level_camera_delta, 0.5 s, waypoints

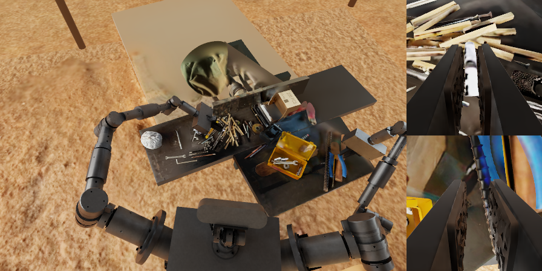R 669 1097 584, -23 96 14, 83 27 -49, 12. L 86 1173 780, 76 64 -13, -16 -2 -99, 7. Camera 1240, 0 85 53, 100 0 0

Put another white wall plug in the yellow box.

R502498500500500499500 L764488385499489499493
